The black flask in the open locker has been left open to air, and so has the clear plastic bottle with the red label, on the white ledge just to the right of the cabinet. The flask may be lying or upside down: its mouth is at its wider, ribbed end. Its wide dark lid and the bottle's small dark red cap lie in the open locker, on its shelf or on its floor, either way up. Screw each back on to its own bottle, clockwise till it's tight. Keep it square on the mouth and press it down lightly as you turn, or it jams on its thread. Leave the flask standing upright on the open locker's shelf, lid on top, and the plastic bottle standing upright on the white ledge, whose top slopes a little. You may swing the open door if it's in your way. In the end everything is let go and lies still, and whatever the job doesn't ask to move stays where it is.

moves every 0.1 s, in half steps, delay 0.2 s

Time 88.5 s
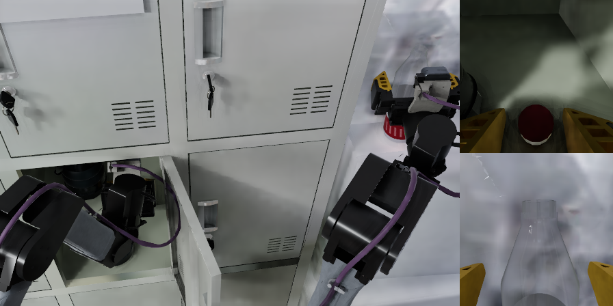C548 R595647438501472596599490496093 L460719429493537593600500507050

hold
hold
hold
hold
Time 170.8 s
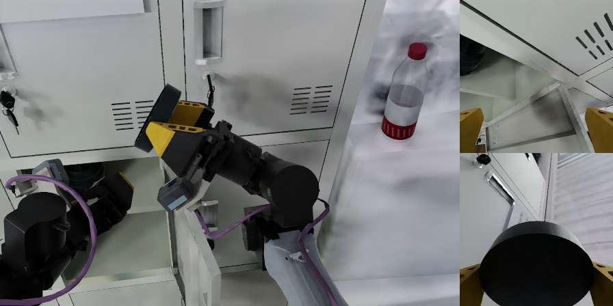C548 R485612368411459521501454411086 L459667381524528593576435500093

L475546525513470534500
L479534520513474527500
L477540520513472532500
L476540523515470533500
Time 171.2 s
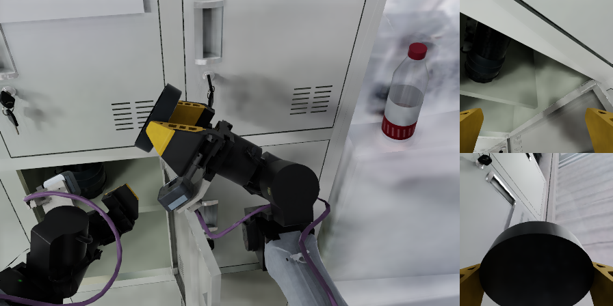C548 R485612368411459521500453412086 L457678385509529595585448507093

L475550527513466540500
L474558523512464542500
L474544523514464544500
L476534523516462543500
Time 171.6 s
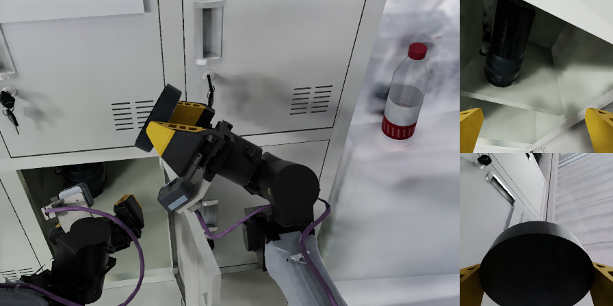C548 R485612368411459521500453412086 L454689389492526596592465517093

L477524525518462542500
L482512529520462540500
L480496549520468534500
L477488558517474526500
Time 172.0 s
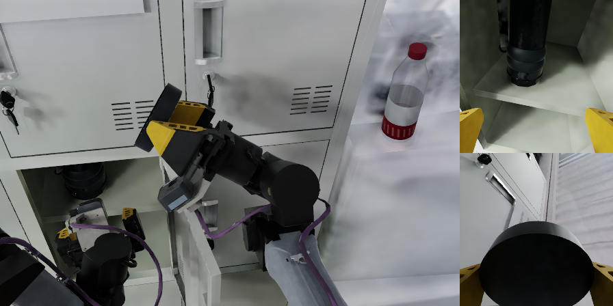C548 R485612368411459522500452412086 L451702392473520594595488530093

L480482549514480516500
L473484547509486510500
L480488540506490506500
L484496541502494506500
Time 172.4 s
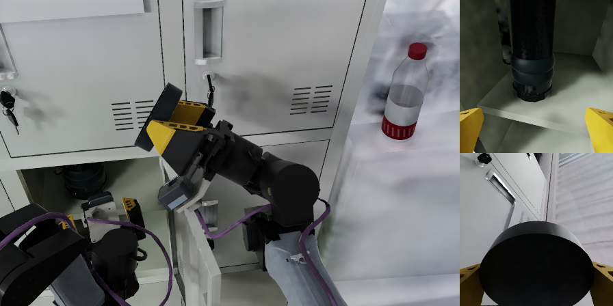C548 R485611368411459522500452412086 L448703400462509592592497539093

L490502541
L497506537
L502506533
L508510529497504503500
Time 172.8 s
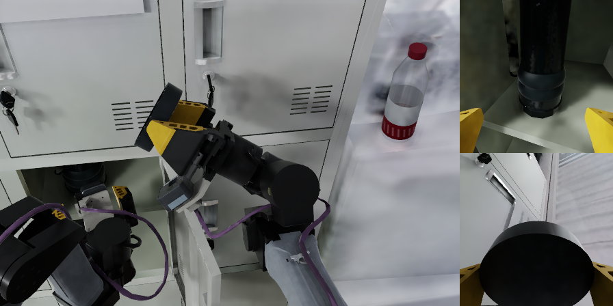C548 R485611368411459522500452412086 L443701405456506590590497544093

L507510527497506503500
L507512527495504504500
L506510530497504503500
L508508525
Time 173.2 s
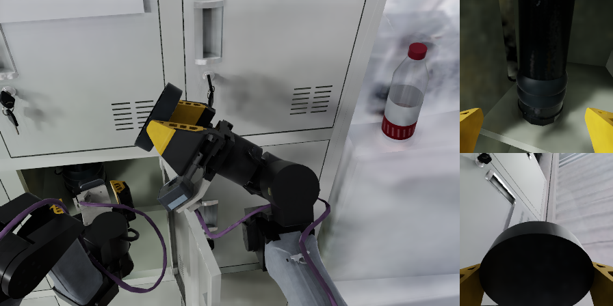C548 R485611368411459522500452412086 L442701408456505590590497544093

L511512520495504504500
L511512513495504504500
L513510513494504502500
L513510513494504502500
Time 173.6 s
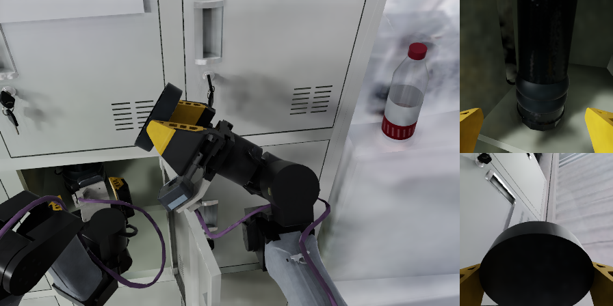C548 R485611368411459522500452412086 L441701409456505590590497544093

L511510513494504502500
L509512510494504502500
L506514504494502502500
L503514501
L501508502
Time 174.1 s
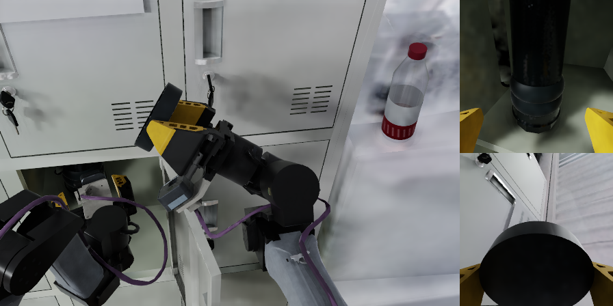C548 R485611368411459522500452412086 L443701411458505590590498543093

hold
hold
hold
hold
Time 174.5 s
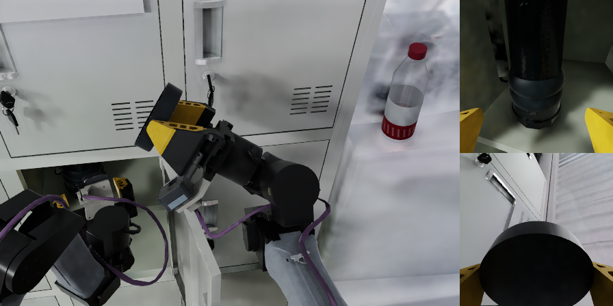C548 R485611368412459522500452412086 L443702411458507590591500542093

L488498527
L479500551
L479500551
L480504547
L487508538497504503500
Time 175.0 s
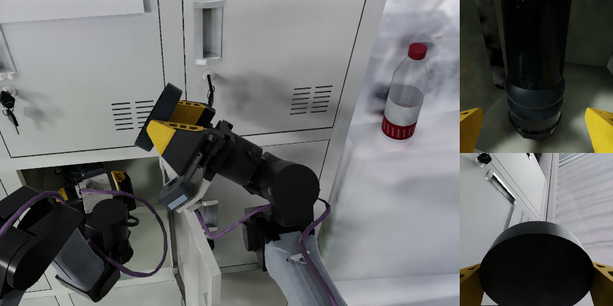C548 R485611368412459522500452412086 L441702416457506590590498543093

L490508539499506503500
L492506528
L493504523
L496502520
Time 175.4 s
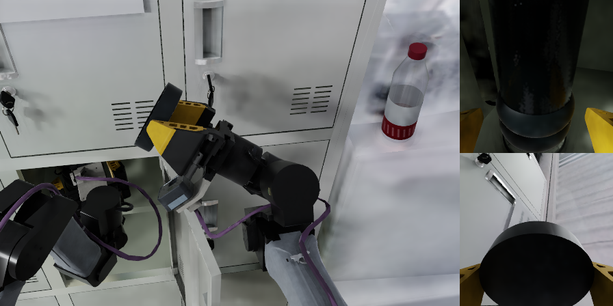C548 R485611368412459522500452412086 L438702423457506590590497543093

L496502520
L494502519
L493504517
L493502517
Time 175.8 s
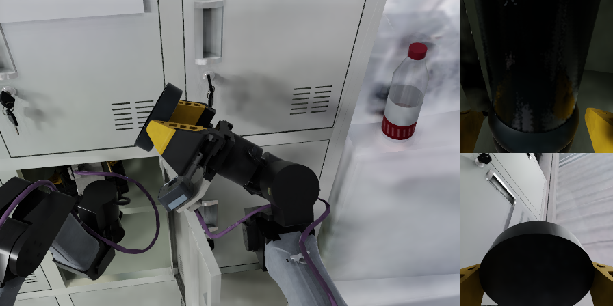C548 R485611368412459522500452412086 L437703426458506590590497542093

L493502517
L496502512
L499502509
L501502504
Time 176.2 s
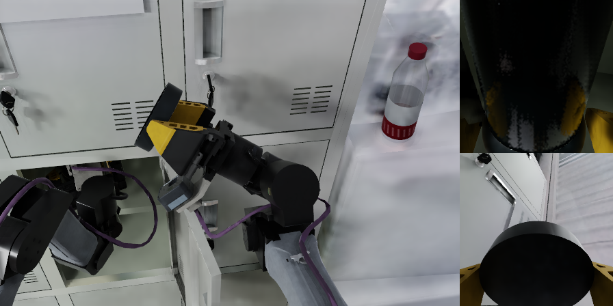C548 R485611368412459522500452412086 L435703428458506590591497542093

hold
hold
hold
L500502500499500504460
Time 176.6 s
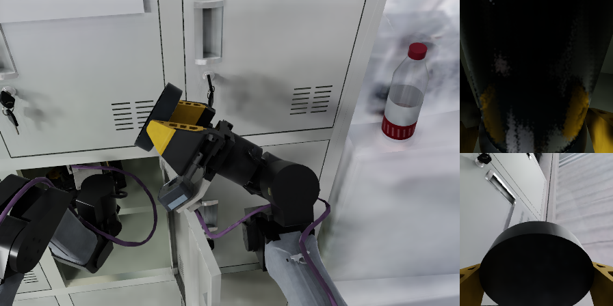C548 R485611368412459522500452412086 L435703429458506591591497542093

L500500500499500503460
L500498500501498502460
L500498500501500502460
L500498500501500502460
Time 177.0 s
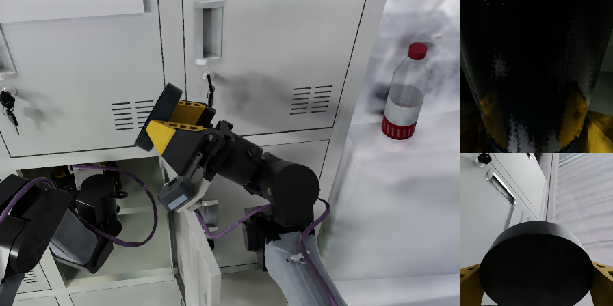C548 R485611368412459522500452412086 L435703429458506591591499542074

L501488496
L502480493
L502480493
L502480493
L502480493
L502480493
L500480494
L500482494
L498482494
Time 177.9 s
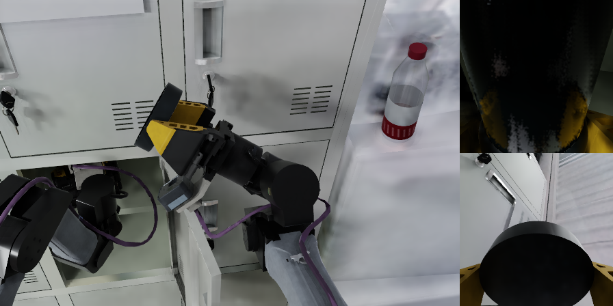C548 R485611368412459522500452412086 L435703429458506591591499542074

L498484494
L499484496
L499484498507498496490
L500484500507498496490
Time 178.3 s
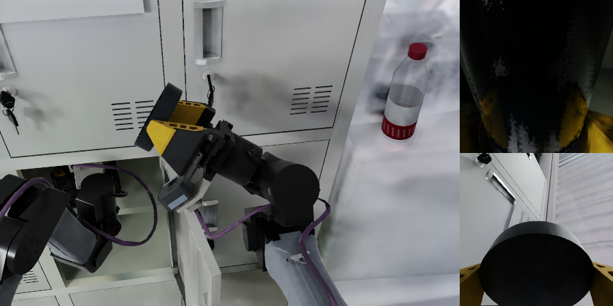C548 R485611368412459522500452412086 L435703429458508591591502542074

L498486501507498496490
L498486501507498496490
L498486501507498496490
L498488501506498498490
L498490501506498498490
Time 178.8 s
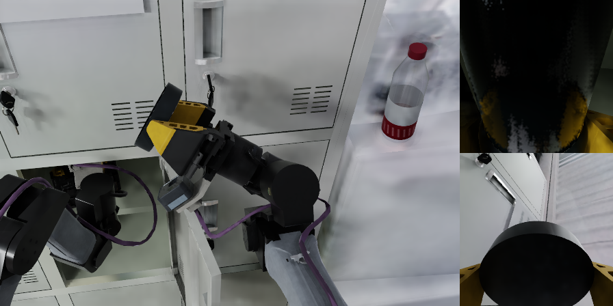C548 R485611368412459522500452412086 L435702428458508591591502542074

L498492501
L500492500
L500494500
hold
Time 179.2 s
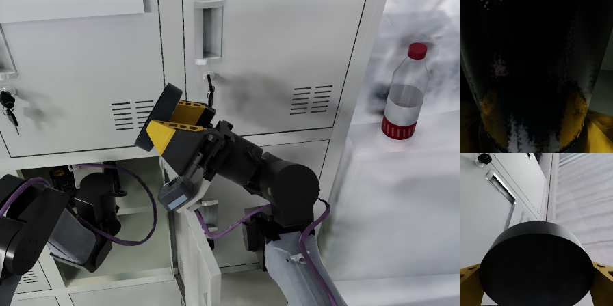C548 R485611368411459522500452412086 L435702428458507590591501542074

hold
hold
hold
hold
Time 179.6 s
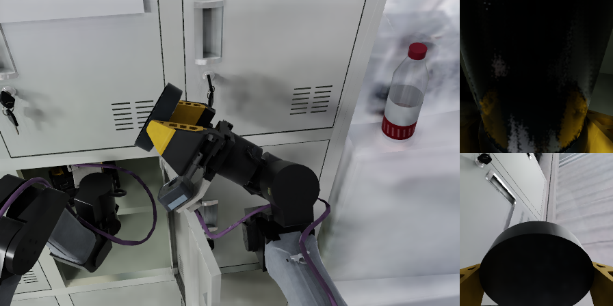C548 R485612368411459522500452412086 L435701428457506590590500543074

R503500501 L504502492
R505498503504500499490 L508504485
R509496501506502498490 L510504478
R511496501507502496490 L510504473
R506496498507500496490 L508500472
R503496495509498495490 L506496473
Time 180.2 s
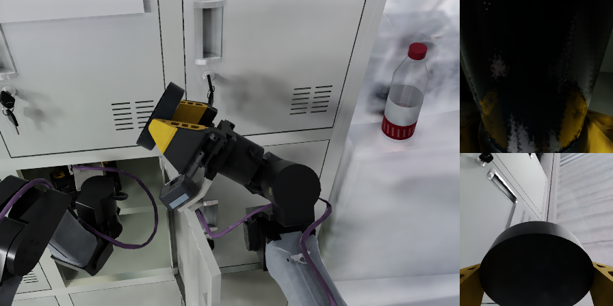C548 R486612369412459523499452412086 L436702427458506590591500542074

R499494492508498497490 L503496472501500497490
R499494492508498497490 L503496472
R499494492508498497490 L505498471
R499494492508498497490 L506498473
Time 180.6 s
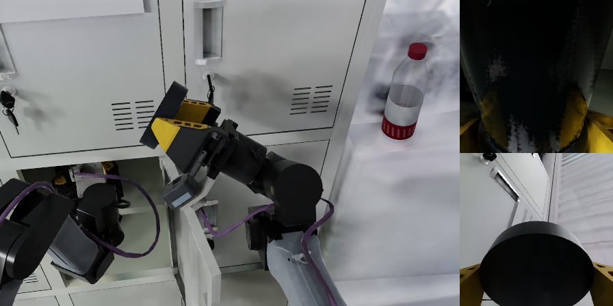C548 R487612370412459524498452412086 L437702423458506591591501542074

R500494494508498497490 L506500473
R500494494508498497490 L506502473
R499494496 L505502471
R500494500 L505502471
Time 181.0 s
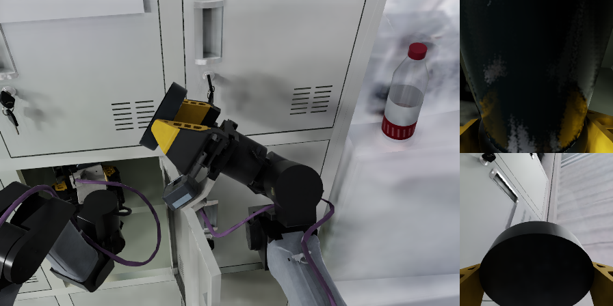C548 R487612369411460523498453412086 L438701419458506591591501542074

R499494503 L505502471
R501494502 L503502472
L505502465
L508502455
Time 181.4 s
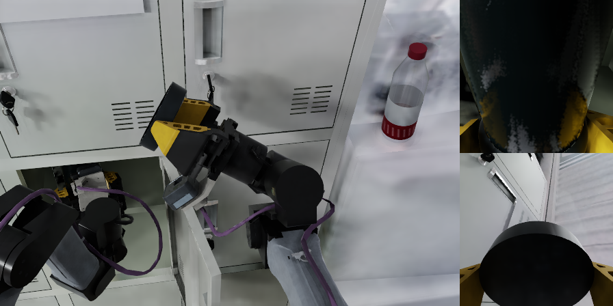C548 R486611369411460522499455411086 L440701415458506591591501542074

L510504448
L510504448499498496490
L508504449
L506504448
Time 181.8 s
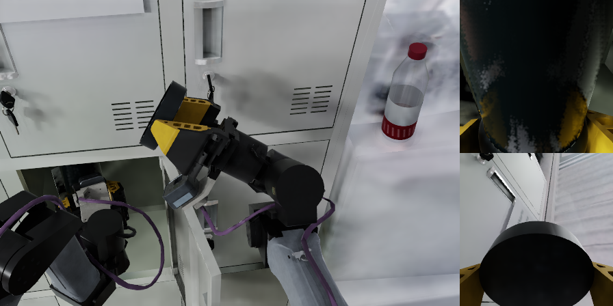C548 R487611368411460521499455411086 L442701408459506591591501541074

L506506448
L506510448
L506510448
L505510446
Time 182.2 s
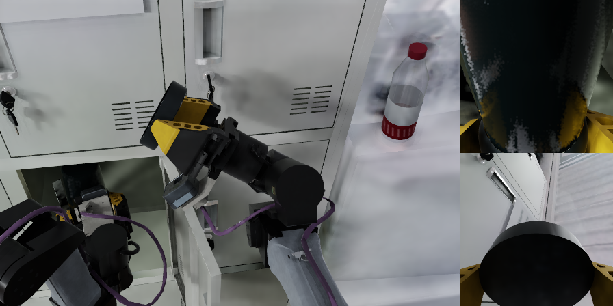C548 R487611369411460521499455411086 L445701401459506591591500541074

L505508446
L503506446
L499490446498500494490
L492476444501504489490
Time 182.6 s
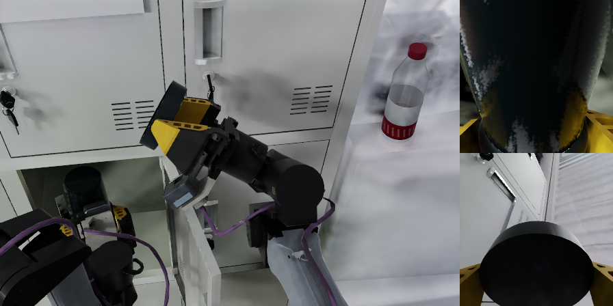C548 R487611369411460521499455411086 L448701393460505591592499540074

L487456447503510482490
L484452453500514481490
L489474466494514487490
L496480470491520490490
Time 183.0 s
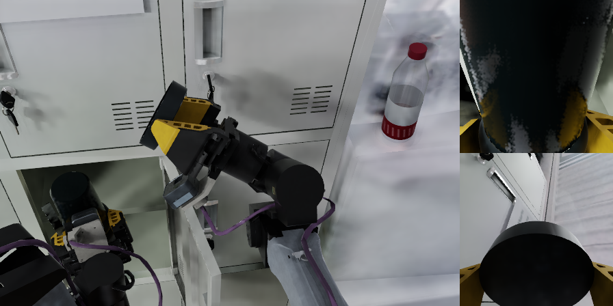C548 R487611369411460521499455411086 L447691385463503593592486537074

L505488471487526492490
L509506476483524499490
L511496477484526497490
L516496478482530497490
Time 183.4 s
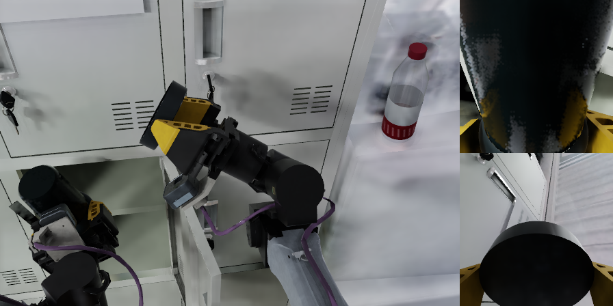C548 R487611369411460521499455411086 L444678379467500595590470531074

L517508482482528502490
L517500482482528497490
L522502484478530499490
L523506486479528501490
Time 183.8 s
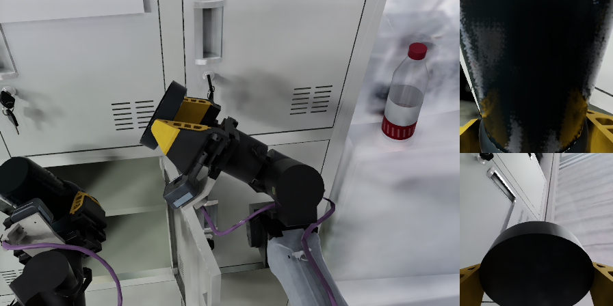C548 R487611369411460521499455411086 L442667375475498597588458522074

L525482487483528493490
L529468492484530489490
L532464494484530490490
L529454492485530486490
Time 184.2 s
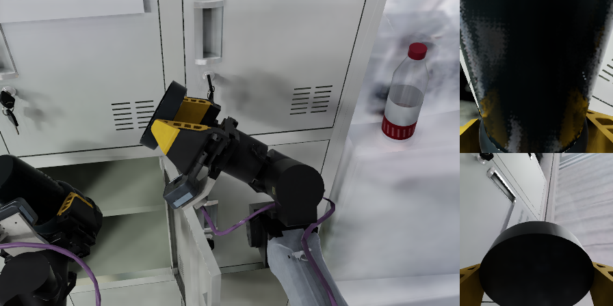C548 R487611369411460521499455411086 L442661371484501599586451514074

L532454494482530485490
L530458496482528485490
L528452497484528482490
L531450498483528480490
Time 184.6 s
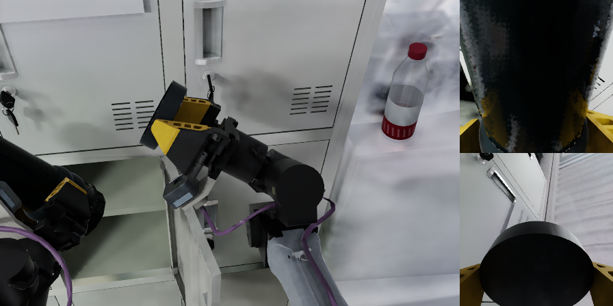C548 R487611369411460521499455411086 L444649369496501600580440504074

L531452498483528480490
L534444501484528478490
L535442503484526476490
L536446507482526478490
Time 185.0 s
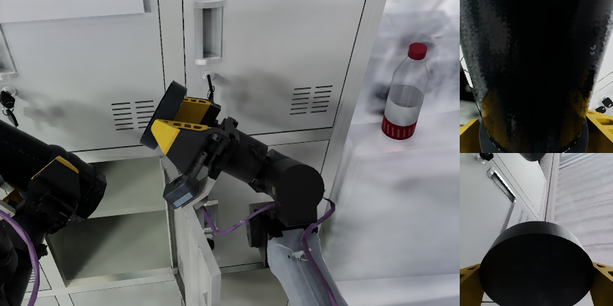C548 R487611369411460521499455411086 L446637368506502600571430497074

L542446511482524477490
L543450515480524477490
L545458517478524478490
L537480515480520485490
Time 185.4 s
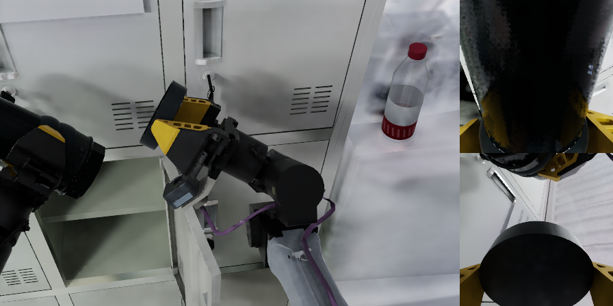C548 R487611369411460521499455411086 L448622367514501599558419492074

L534490514482518489490
L532490513484514490490
L530480515486514490490
L528480514487512492490
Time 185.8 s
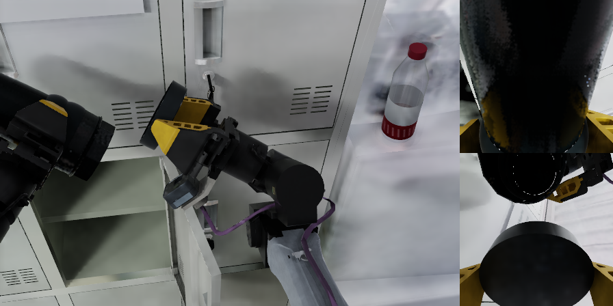C548 R487611369411460521499455411086 L452616369521504598549413493074

L525488513487512494490
L523492511488510496490
L523498513488510496490
L523496513489508497490
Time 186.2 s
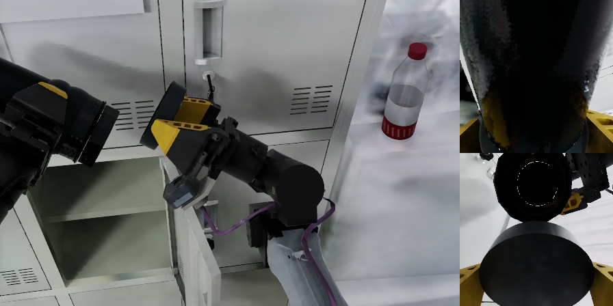C548 R487611369411460521499455411086 L454611370524505597543410494074

L521494514491508497490
L521496512491508497490
L518500511491508499490
L518506511492508501490
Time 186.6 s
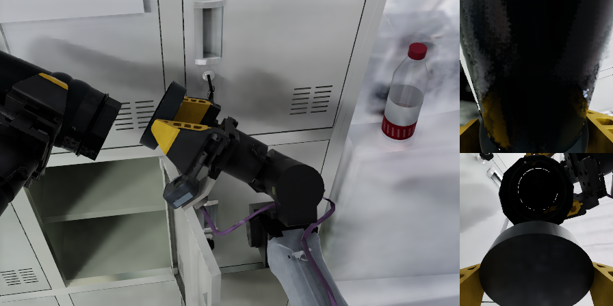C548 R487611369411460521499455411086 L455608371525506597540408495074

L518508511492508503490
L516510511493508504490
L516510511493508504490
L513508508495506504490
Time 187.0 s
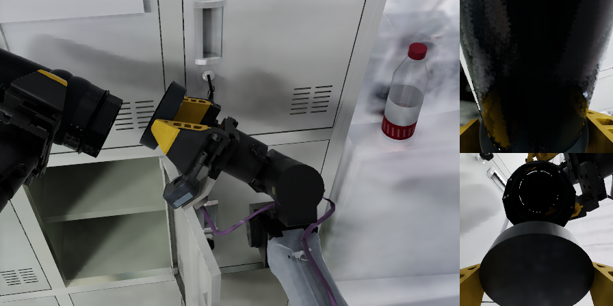C548 R487611369411460521499455411086 L455608371525506597538408495074

L509504503497504503490
hold
L499496498
hold
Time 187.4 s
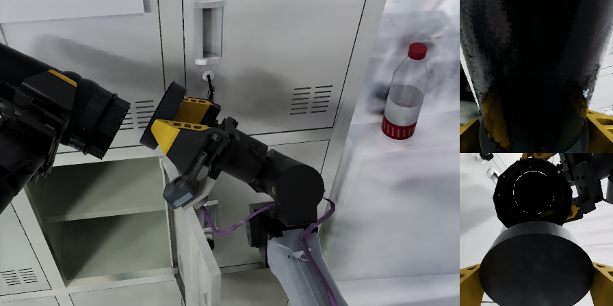C548 R487611369411460521499455411086 L457609372528509596540408497074

hold
hold
R487514494492500507490
R472528486485498511490
R464538480480500515490
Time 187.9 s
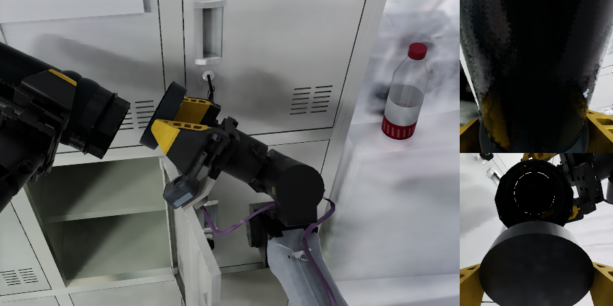C548 R487611369411460522499455411086 L457609372528509595540408497074

R467544483478504516490
R481534494482508515490
R486532502483510512490
R489528504487510511490
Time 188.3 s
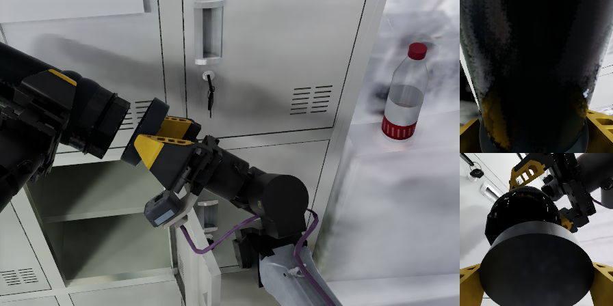C548 R480615364413456521506448415086 L457609372528509595540408497074

R487526500489508510490
R491522497490508508490
R495518497494506506490
R494514496496506506490
